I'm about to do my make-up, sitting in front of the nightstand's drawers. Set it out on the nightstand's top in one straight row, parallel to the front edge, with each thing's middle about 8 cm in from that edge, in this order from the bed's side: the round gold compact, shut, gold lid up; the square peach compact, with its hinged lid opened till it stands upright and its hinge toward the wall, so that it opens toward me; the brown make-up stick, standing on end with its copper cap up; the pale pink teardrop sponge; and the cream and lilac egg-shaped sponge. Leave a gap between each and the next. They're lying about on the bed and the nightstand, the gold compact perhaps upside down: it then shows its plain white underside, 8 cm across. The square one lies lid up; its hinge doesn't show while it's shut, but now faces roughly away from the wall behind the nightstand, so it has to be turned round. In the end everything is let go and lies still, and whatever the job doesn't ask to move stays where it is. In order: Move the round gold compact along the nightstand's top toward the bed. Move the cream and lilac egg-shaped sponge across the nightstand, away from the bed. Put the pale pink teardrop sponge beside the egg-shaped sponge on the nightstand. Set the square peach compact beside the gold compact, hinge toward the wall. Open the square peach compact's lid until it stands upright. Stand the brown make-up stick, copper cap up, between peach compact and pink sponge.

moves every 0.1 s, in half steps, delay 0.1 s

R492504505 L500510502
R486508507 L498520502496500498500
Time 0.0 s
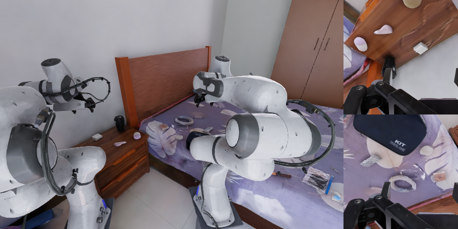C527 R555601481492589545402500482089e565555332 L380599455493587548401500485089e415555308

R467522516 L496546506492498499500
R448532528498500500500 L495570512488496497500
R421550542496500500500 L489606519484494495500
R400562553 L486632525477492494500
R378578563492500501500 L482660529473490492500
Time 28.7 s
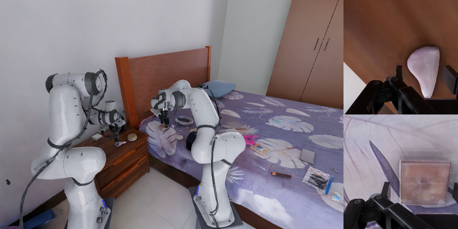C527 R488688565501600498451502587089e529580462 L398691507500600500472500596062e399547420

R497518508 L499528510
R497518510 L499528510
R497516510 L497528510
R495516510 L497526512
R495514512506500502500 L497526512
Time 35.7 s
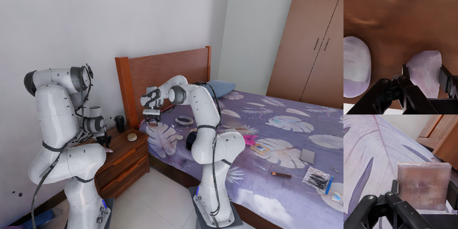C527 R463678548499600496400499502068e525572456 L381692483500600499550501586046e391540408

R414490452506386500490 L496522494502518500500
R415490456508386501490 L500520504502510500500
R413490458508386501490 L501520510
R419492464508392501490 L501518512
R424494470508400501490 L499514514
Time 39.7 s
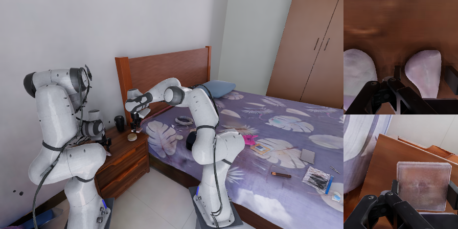C527 R433677530500600500472500404068e518574454 L380697481500600500559500581067e388542410

R472500480500468500490 L498478498
R460500469500452500490 L498464496
R441504456500430500490 L487448481
R426506447500412500490 L475432466
R413518440500394500490 L455420437
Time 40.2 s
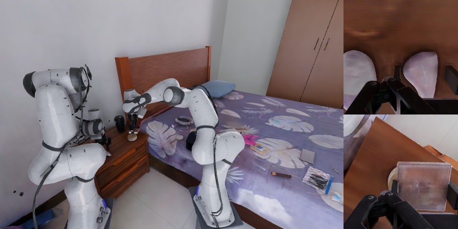C527 R428677526500600500490500400068e517575453 L379695482500600501558499581067e389541409

R407526437500384500490 L439414412496500498500
R414542442500388500490 L428418391
R422554452500394500490 L423424379
R437564464500410502490 L431438383498502500500
R450570476498426502490 L440448390
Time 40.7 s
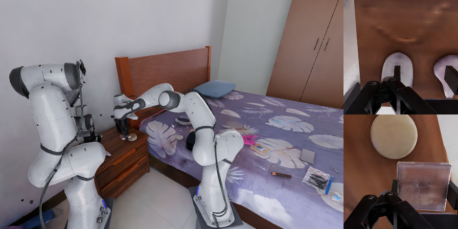C527 R412683512501600500559499419068e509582452 L365683471500600501556499583067e392534395

R465568487498446502490 L460462413
R472562496500462504490 L475470432
R478548502500476504490 L491480453
R478538504502484506490 L502486466
R478524504502488506490 L504488474
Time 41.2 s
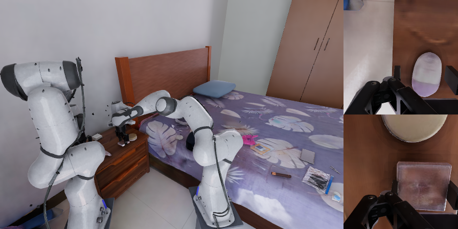C527 R409694509503600499577497437068e506591452 L357678461499600501555500583067e396531386

R478516504502490506490 L506490475
R480510503502490506490 L504490478
R482510503502492506490 L504490478
R484508501502492506490 L504490478
R484508501502492504490 L504490478
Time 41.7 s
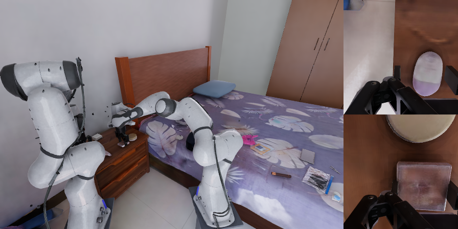C527 R408696510502600499578497438068e505593452 L357678460499600501556500583067e396531386

R484508501502492504490 L504490478
R484508501502492504490 L503490482
R486508501502492504490 L503492488
R486508499502492504490 L504494494
R488508499502494504490 L504498498
